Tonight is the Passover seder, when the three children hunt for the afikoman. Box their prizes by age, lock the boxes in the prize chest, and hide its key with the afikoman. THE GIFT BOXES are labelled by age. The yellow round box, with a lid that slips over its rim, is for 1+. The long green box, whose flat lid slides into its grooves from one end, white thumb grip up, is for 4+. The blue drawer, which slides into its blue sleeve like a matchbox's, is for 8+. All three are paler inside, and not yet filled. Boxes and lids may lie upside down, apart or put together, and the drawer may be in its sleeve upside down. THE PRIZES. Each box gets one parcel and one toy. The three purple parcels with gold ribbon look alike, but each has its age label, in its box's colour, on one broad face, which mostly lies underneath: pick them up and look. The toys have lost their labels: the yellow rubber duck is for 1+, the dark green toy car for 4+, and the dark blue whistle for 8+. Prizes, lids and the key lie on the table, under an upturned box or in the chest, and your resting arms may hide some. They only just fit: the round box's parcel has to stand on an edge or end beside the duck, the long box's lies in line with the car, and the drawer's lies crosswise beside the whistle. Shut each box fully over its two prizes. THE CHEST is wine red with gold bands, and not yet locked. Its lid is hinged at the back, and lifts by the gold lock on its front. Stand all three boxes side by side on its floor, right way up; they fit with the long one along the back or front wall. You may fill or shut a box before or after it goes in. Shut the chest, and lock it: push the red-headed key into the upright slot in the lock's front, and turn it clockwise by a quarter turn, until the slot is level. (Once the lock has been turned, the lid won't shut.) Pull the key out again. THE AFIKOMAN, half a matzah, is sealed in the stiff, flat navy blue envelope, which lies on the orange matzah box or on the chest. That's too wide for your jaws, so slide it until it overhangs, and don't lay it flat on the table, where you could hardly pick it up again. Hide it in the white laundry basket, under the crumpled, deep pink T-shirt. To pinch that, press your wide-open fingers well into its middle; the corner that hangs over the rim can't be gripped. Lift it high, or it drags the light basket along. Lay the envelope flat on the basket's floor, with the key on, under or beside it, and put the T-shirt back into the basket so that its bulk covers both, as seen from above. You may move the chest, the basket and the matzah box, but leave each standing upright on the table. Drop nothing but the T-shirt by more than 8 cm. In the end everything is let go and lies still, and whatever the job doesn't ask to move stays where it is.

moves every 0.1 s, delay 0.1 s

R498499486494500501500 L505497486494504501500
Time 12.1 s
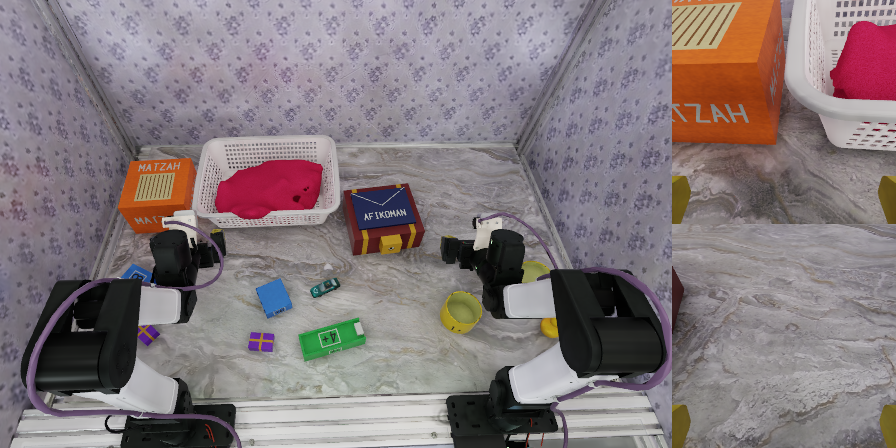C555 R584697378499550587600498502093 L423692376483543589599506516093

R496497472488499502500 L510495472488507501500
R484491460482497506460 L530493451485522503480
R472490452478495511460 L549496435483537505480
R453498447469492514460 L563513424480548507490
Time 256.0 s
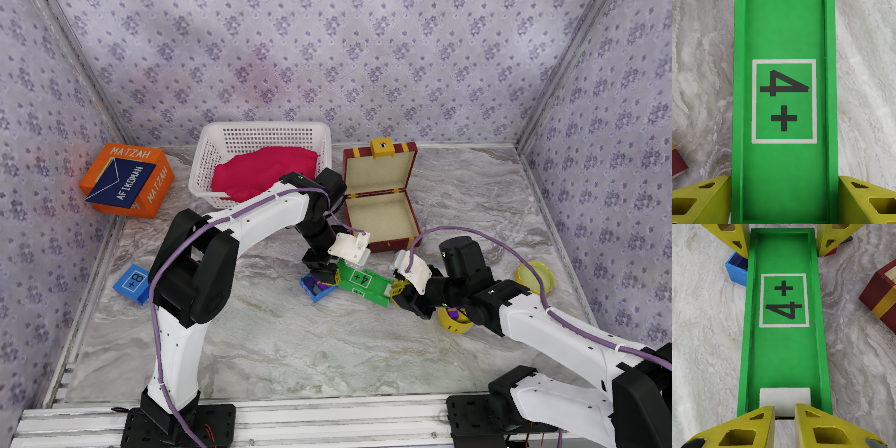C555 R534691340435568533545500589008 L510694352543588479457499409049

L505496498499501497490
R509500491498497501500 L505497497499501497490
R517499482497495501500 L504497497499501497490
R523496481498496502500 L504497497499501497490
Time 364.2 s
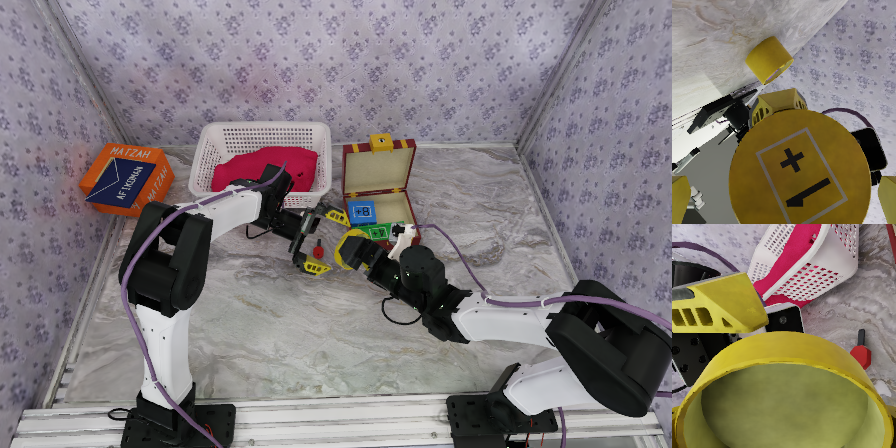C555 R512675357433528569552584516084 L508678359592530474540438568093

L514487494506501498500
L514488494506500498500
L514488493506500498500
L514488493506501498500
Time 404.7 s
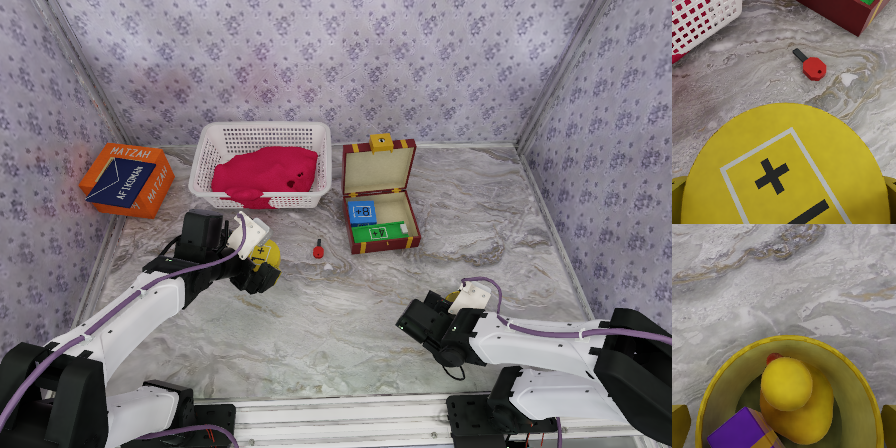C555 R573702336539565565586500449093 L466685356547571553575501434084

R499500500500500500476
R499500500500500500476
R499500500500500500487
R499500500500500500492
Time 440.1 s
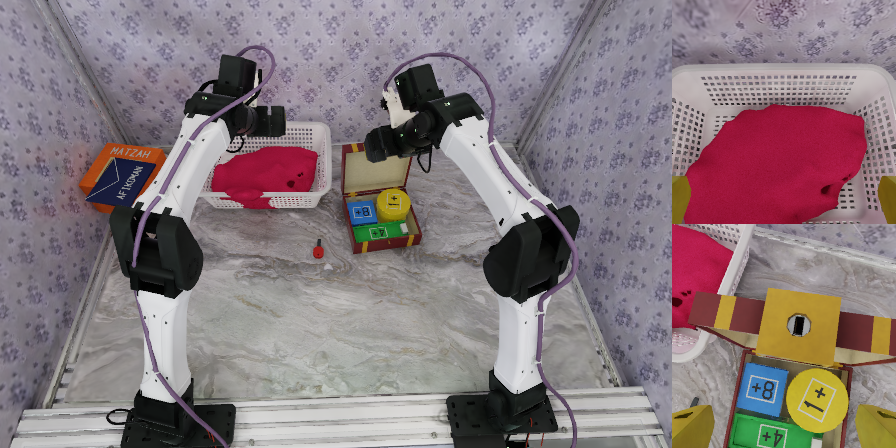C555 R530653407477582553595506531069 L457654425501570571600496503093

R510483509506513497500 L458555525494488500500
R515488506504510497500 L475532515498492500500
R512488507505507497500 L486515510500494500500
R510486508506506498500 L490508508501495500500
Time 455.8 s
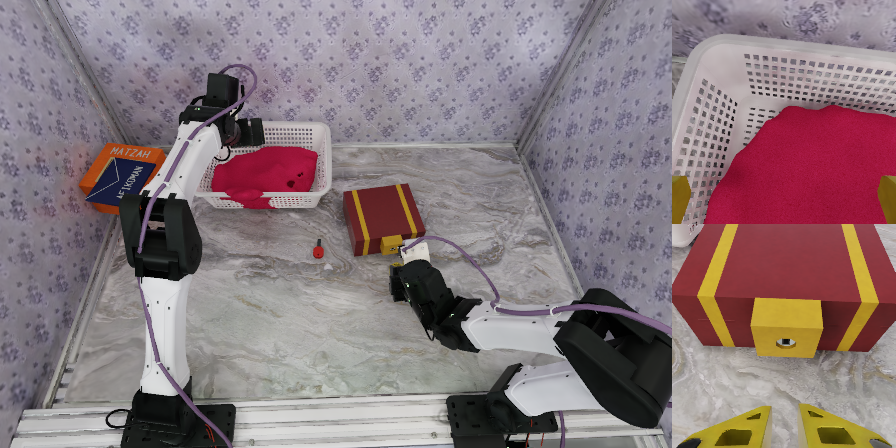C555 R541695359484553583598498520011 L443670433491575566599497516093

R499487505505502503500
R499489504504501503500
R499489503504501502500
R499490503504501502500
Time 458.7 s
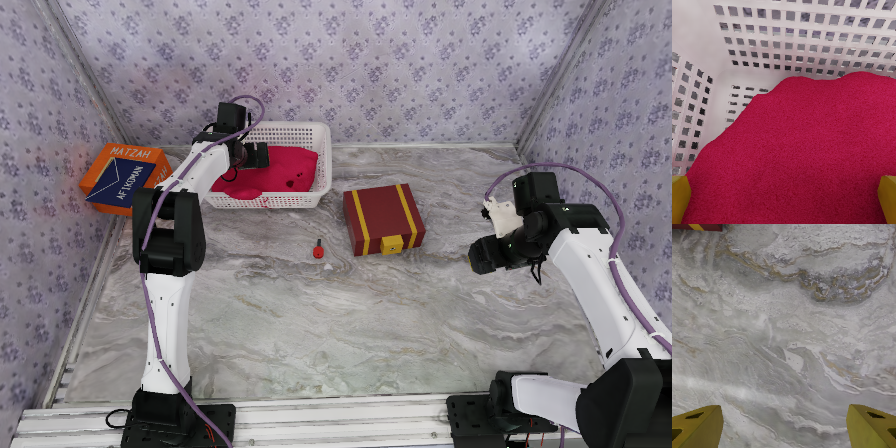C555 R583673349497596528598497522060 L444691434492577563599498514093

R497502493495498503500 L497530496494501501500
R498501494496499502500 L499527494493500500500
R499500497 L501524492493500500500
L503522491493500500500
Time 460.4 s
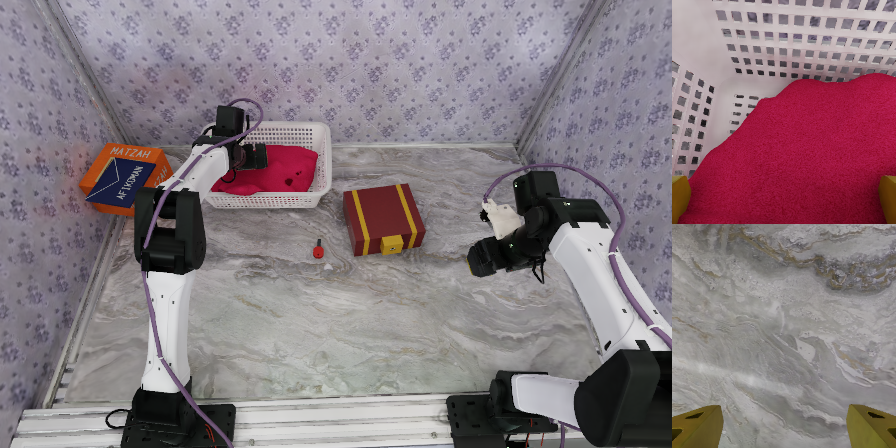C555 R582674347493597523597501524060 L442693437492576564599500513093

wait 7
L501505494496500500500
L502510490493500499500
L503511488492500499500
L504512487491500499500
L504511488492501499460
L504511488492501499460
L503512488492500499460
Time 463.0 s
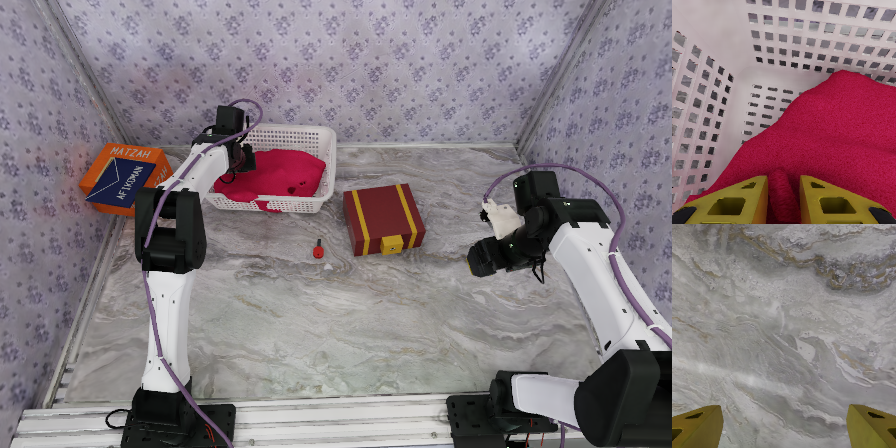C555 R582674347493597523597501524060 L441695435491579560599500514014

L501505497
L500495494497501500490
L500485492496501500490
L500468494499501500490
L499451499504500500490
L496429506512499500490
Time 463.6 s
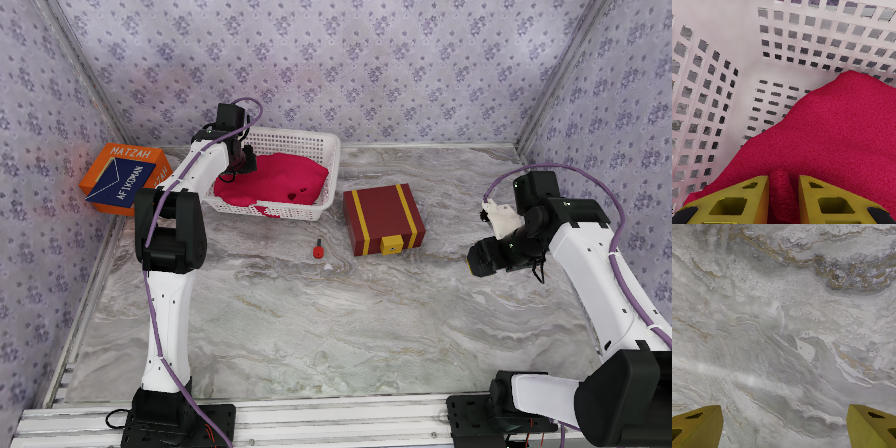C555 R582674347493597523597501524060 L443694431494583555599499512012

L493406512520498500490
L491383517527497500491
L489360521533497500491
L489338526541496499492
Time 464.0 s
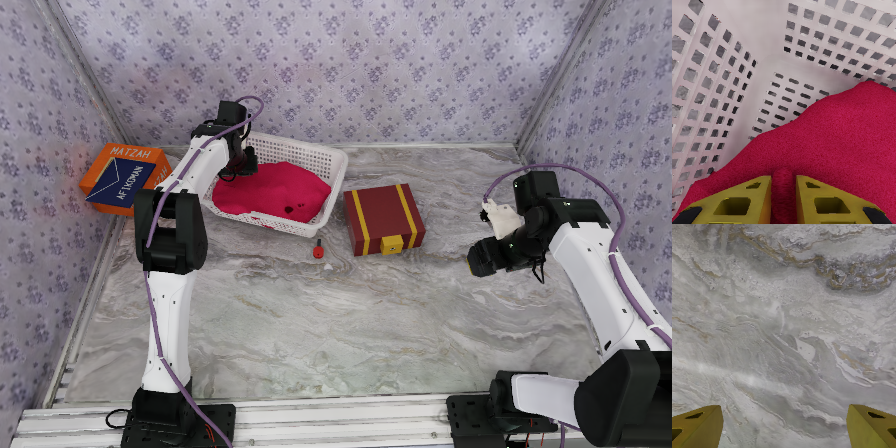C555 R582674347493597523597501524060 L445692427496587549599499511010

L488323529547496499492
L488315529553495498492
L486309528558495498492
L482306525564493497492
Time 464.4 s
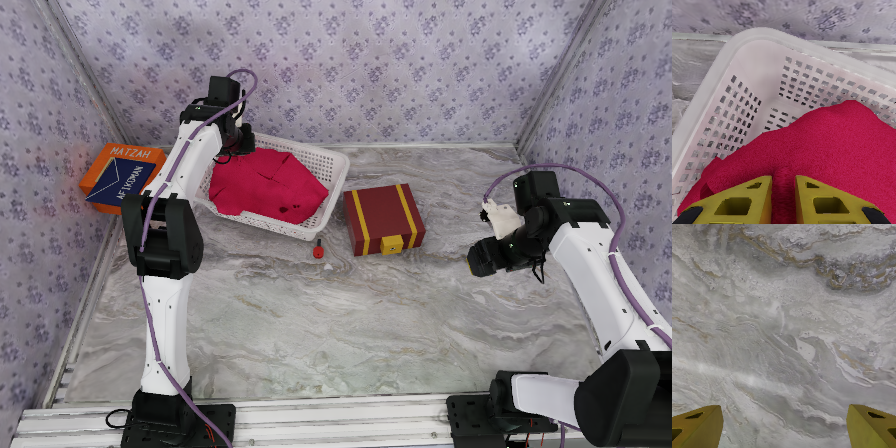C555 R582674347493597523597501524060 L447672429499580560599495509009

L480300524570492497492
L478316517565492497492
L478332512558491498492
L477353509550491499492
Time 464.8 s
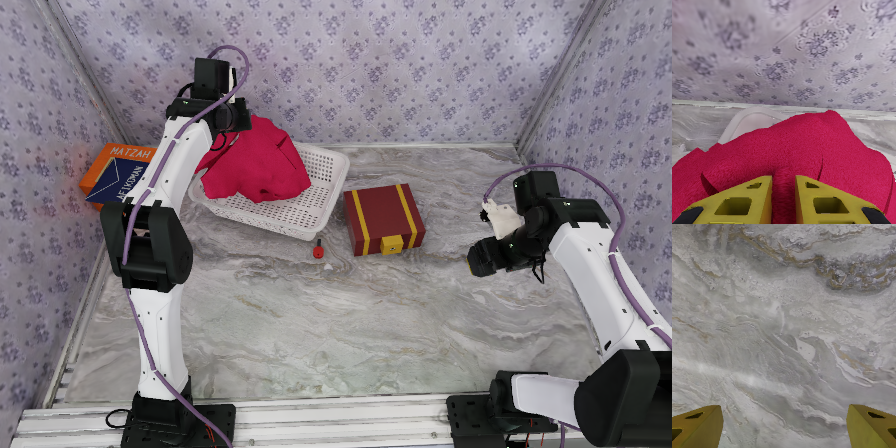C555 R582674347493597523597501524060 L448651432502562579599490506009

L476368506544491499492
L476375504541491500492
L476375502540491500492
L476373502540491500493
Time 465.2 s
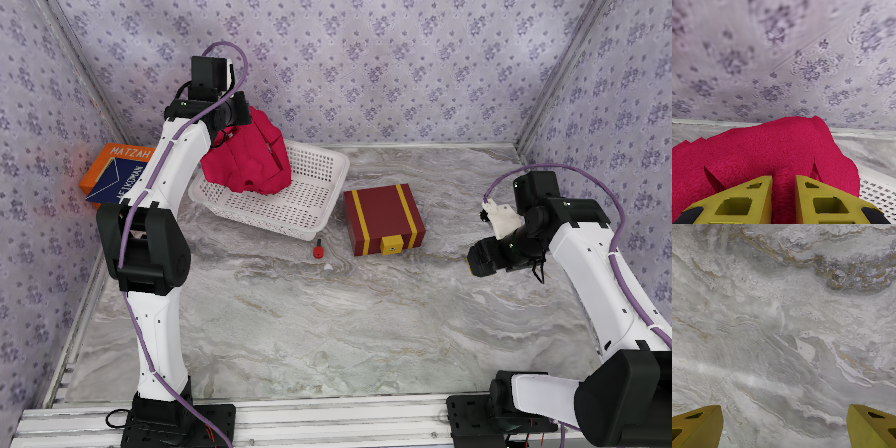C555 R582674347493597523597501524060 L448648434502557582599489505009

L476373502540491500493
L477376502539491500493
L480383502537492500493
L483398503533493499493
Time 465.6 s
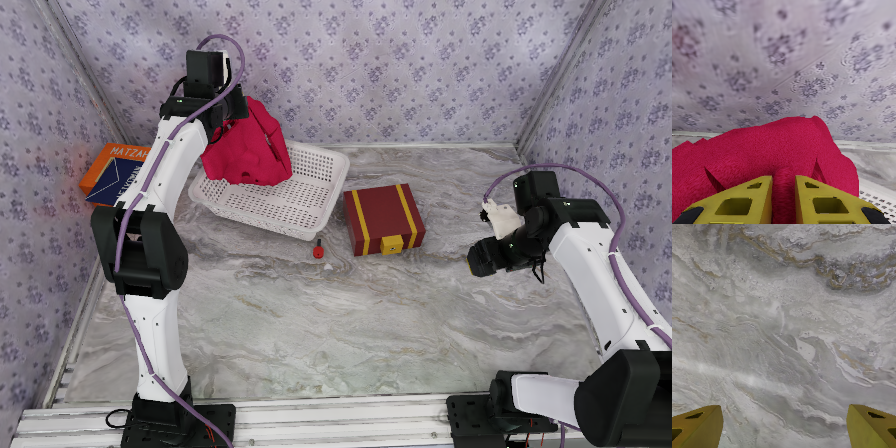C555 R582674347493597523597501524060 L447640433500550586599489506009

L486417505528495499493
L490438508523496498493
L496459509517498498493
L501475509512500498493
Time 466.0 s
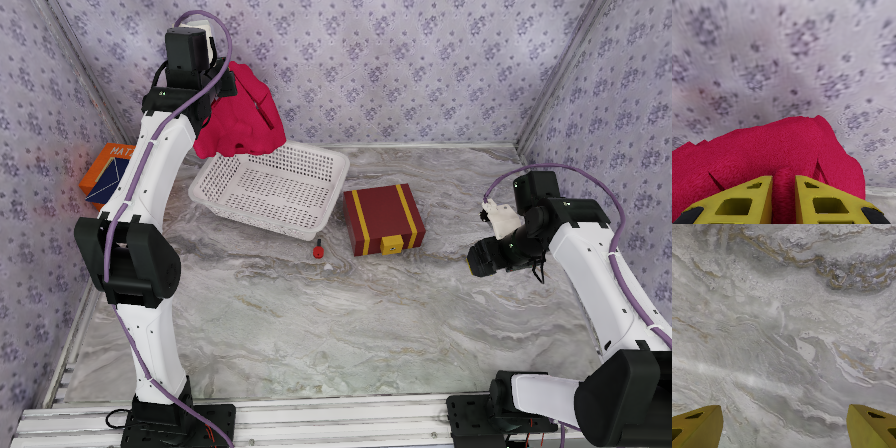C555 R582674347493597523597501524060 L443623432496536593599489509009

L503484507509501499493
L503487506508501499493
L503491505506501499493
L503496504503501499493
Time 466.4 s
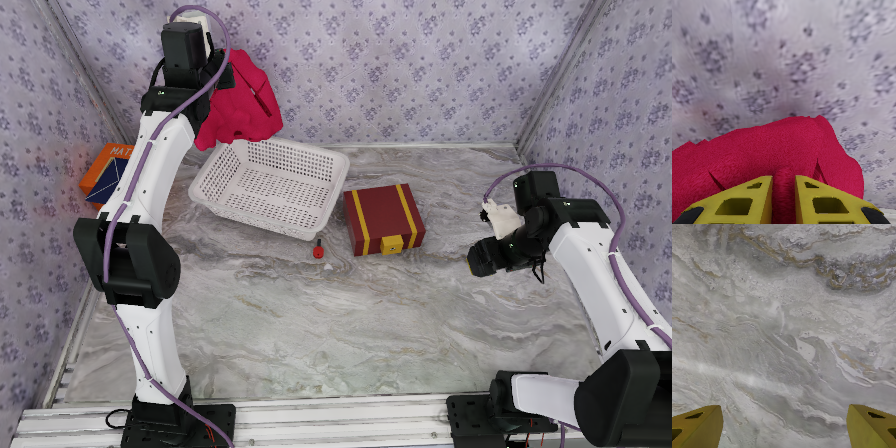C555 R582674347493597523597501524060 L442617434495527596599488509009

L503502502
L502505501
L502506501
L502506501
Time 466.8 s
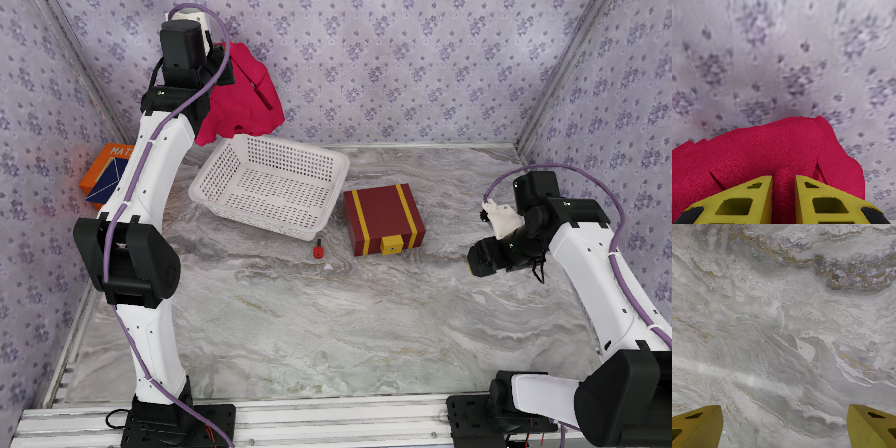C555 R582674347493597523597501524060 L443615434495524597599487508009

L502506501
L502506501
L502506501
L502506501
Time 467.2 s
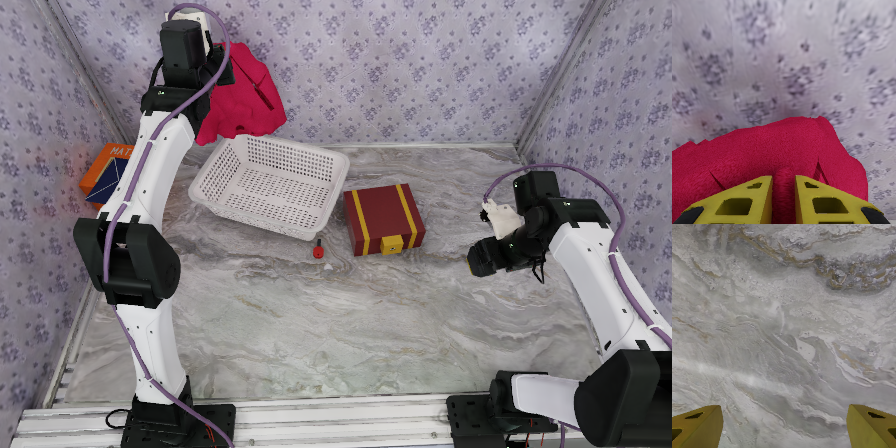C555 R582674347493597523597501524060 L443615434495524597599487508009

L502506501
L501505501
L501505501
L501505501
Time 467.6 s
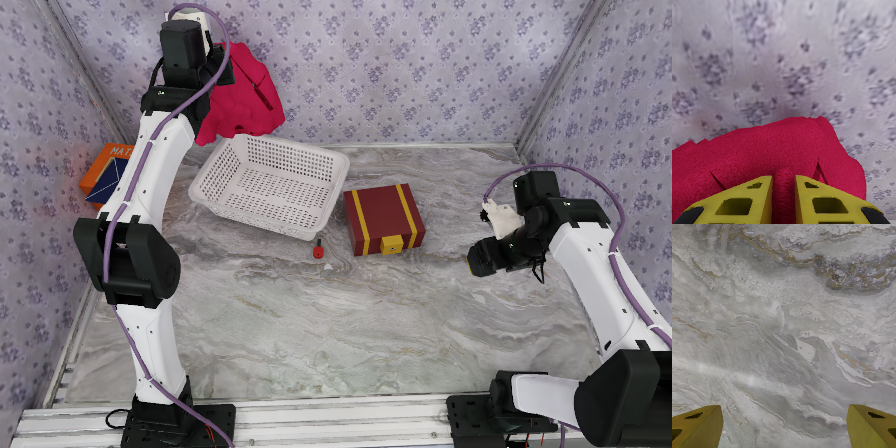C555 R582674347493597523597501524060 L443615434495524597599487508009

L501505501
L501505501
L501505501
L501505501
L501505501
L501505501
L501505501
L501504501
L501504501
L500504501
L500503501
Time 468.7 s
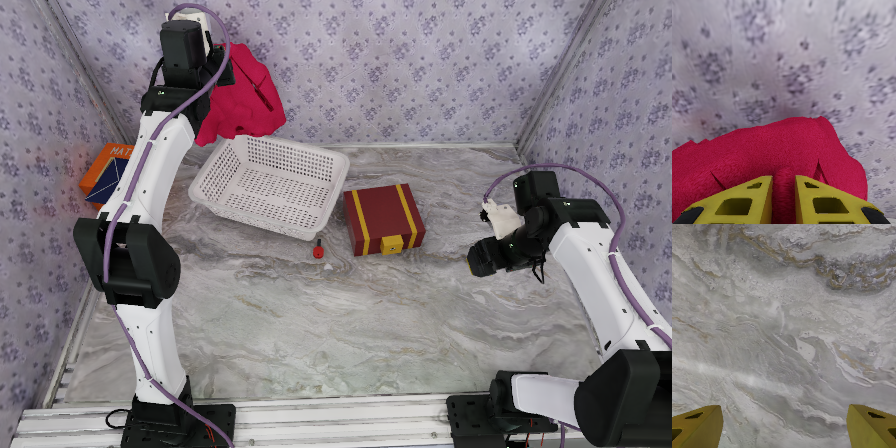C555 R582674347493597523597501524060 L443615434495525597599487508009

L500503501
hold
hold
hold
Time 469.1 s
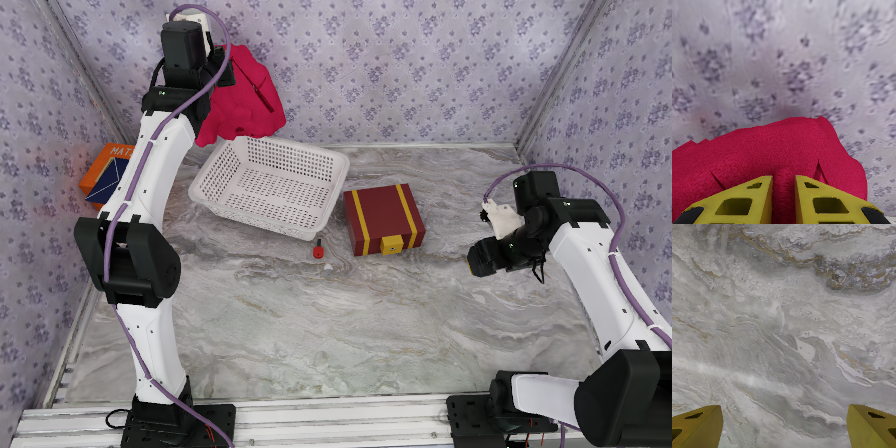C555 R582674347493597523597501524060 L443616434495525597599487508009

hold
L498505483495497500493
L496511466489495499493
L493512439483492499493
L491496414481490499493
L491477399484489499493
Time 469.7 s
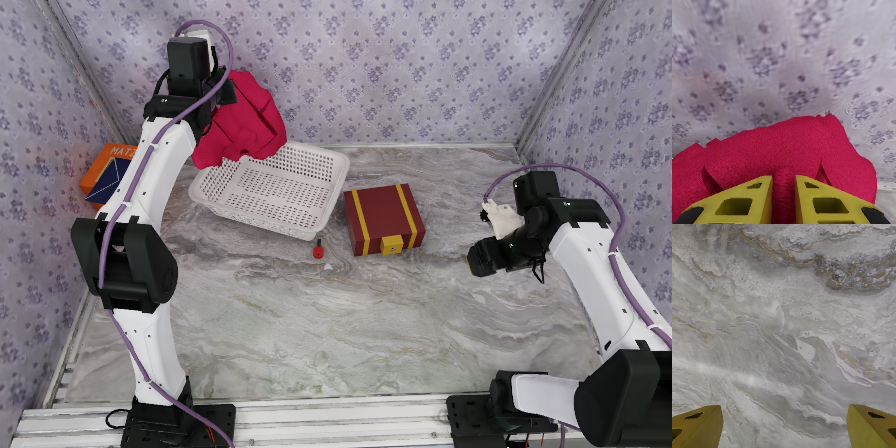C555 R582674347493597523597501524060 L442628428493541591599488513009

L491472395485489499493
L486481396484487500493
L484495399480487501493
L485504405479487502493
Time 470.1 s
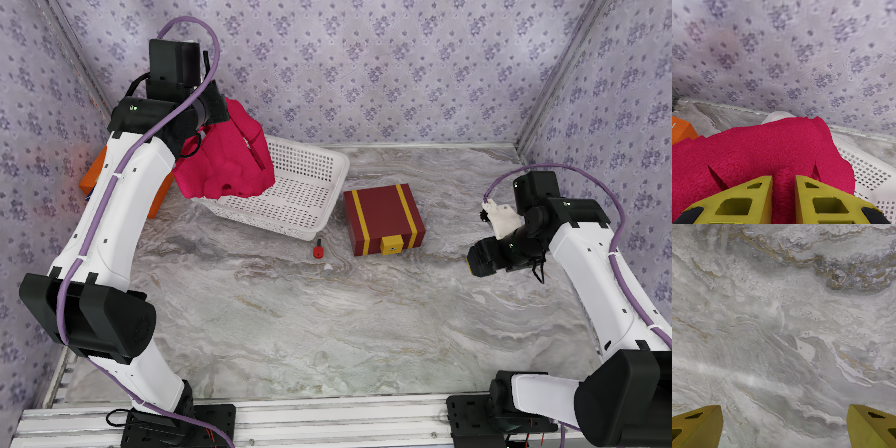C555 R582674347493597523597501524060 L444619400490553584597487520009

L486508410479488502493
L485505413481488502493
L484499414483488502493
L485492418486489502493
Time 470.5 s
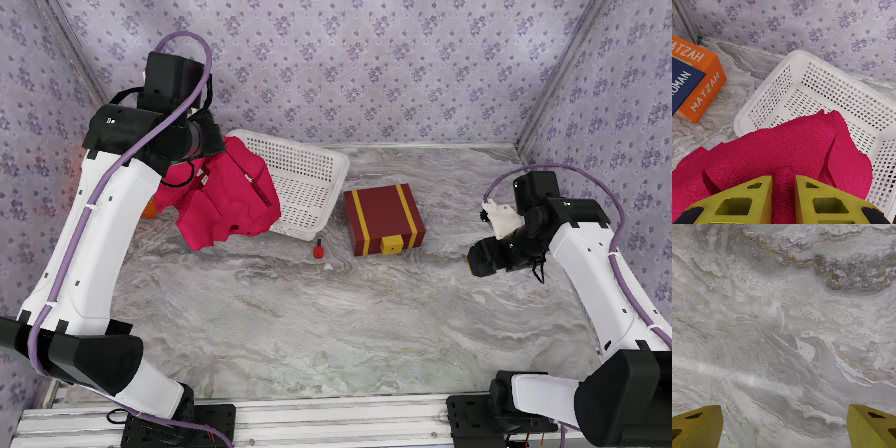C555 R582674347493597523597501524060 L444622377486569571595490528009

L485486423490490502493
L486501446494492502493
L486519468497494503493
L486540482496495504493
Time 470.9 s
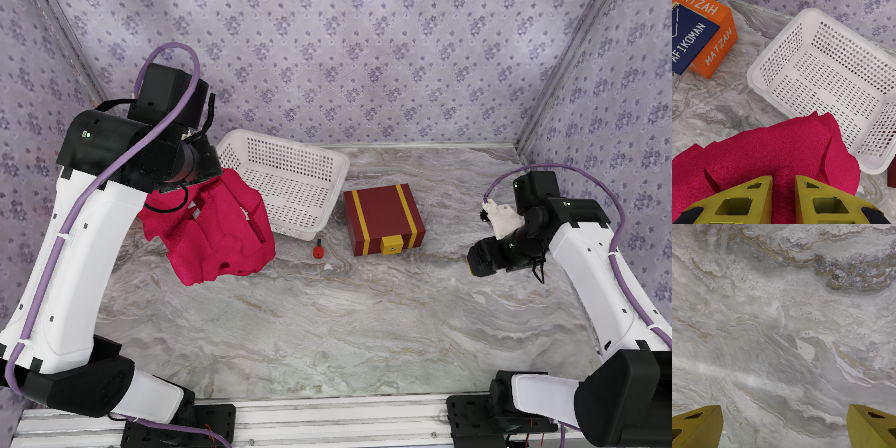C555 R582674347493597523597501524060 L446621361485576563594491533009

L490550493496496504493
L493548500500497503493
L494545502503497502493
L494542502507498501493
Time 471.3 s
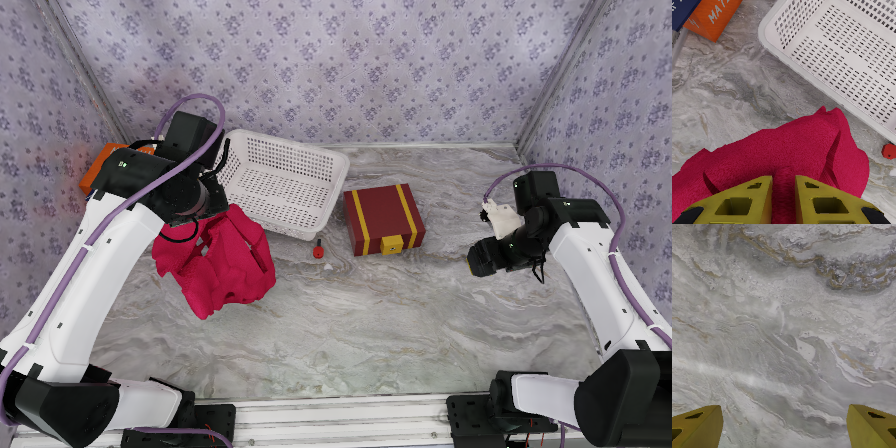C555 R582674347493597523597501524060 L444642358482583553594498535009

L494541502508498500493
L491541500508498501493
L490541498506500501493
L481533495504500502493
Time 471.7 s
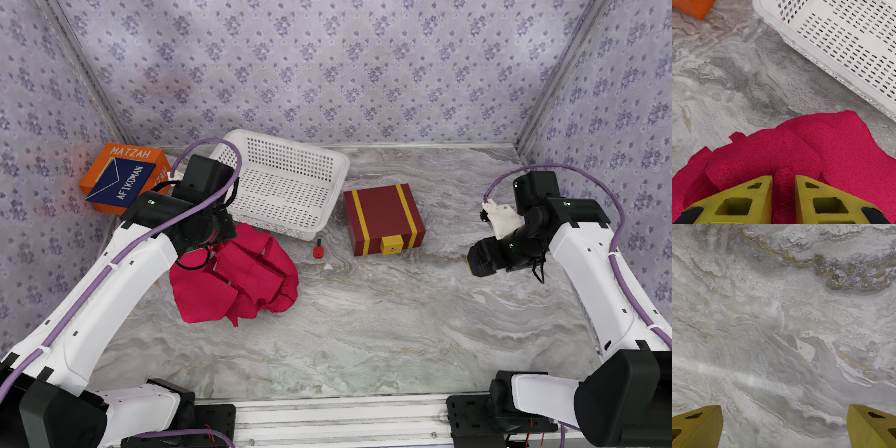C555 R582674347493597523597501524060 L444660357482582554594498535009

L473526493503501502493
L468518493504502502493
L468515492505503503493
L469516492504504503493
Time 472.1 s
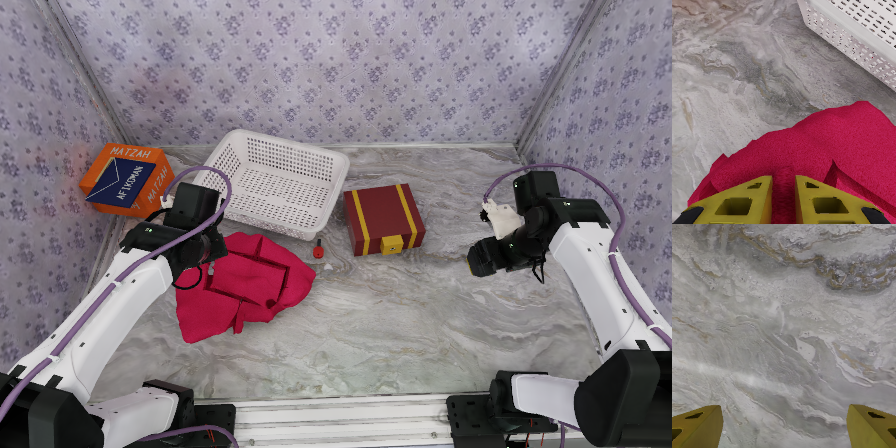C555 R582674347493597523597501524060 L436672355481582553593498537009

L471518493503504503493
L472521494503504503493
L474522494503505503493
L476524494503505503493
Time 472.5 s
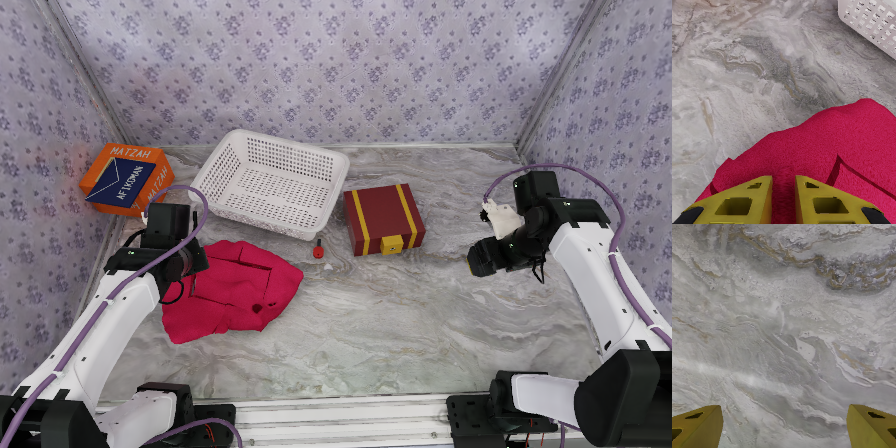C555 R582674347493597523597501524060 L426680352480582554592497538009

L478525495504504503493
L483528493502503503493
L488530491500502503493
L493519493500502503493
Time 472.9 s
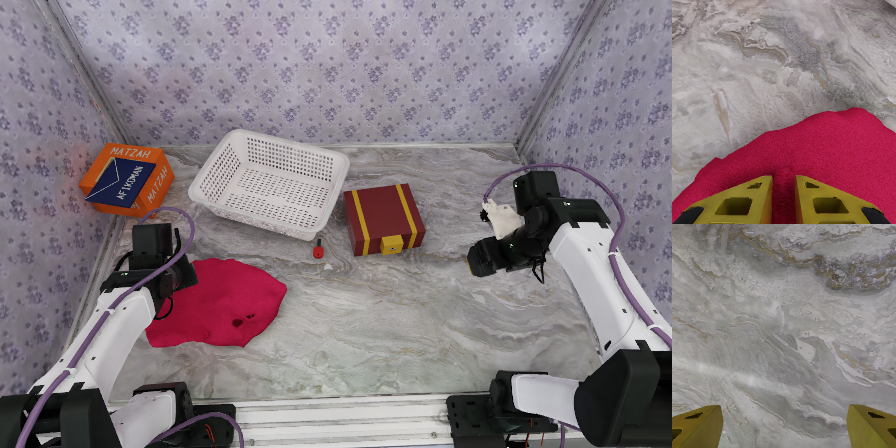C555 R582674347493597523597501524060 L420690350480581554592497538009

L495511494499502502493
L496506495498502502493
L496505494498501502493
L497506493497501502493
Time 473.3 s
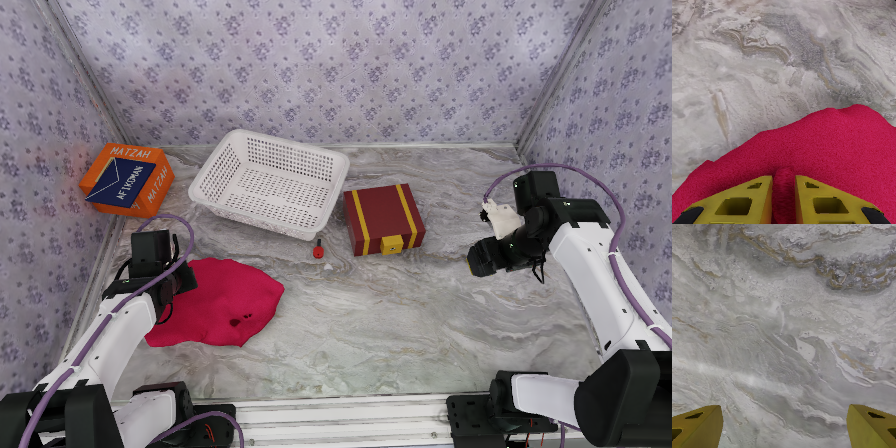C555 R582674347493597523597501524060 L419692350480580556593497538009

L497506492497501502493
L497506493497501502493
L498506493497500502493
L499504494
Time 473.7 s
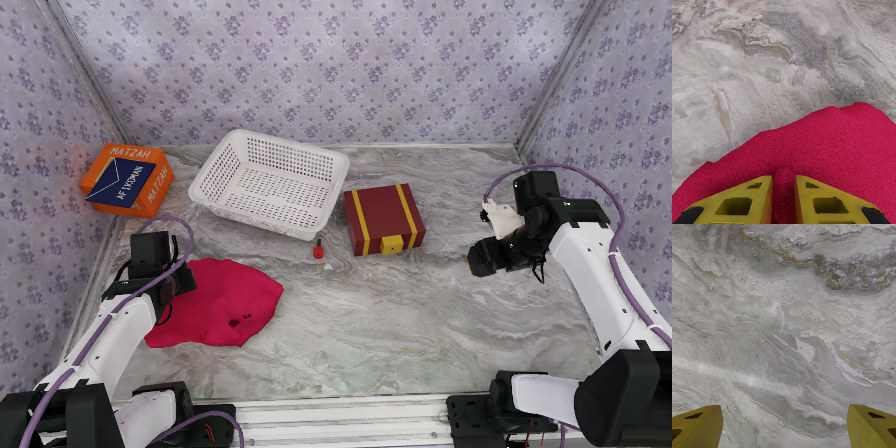C555 R582674347493597523597501524060 L418693350479580556593498537009

L499503495
L499502496
L499501497
L499501497
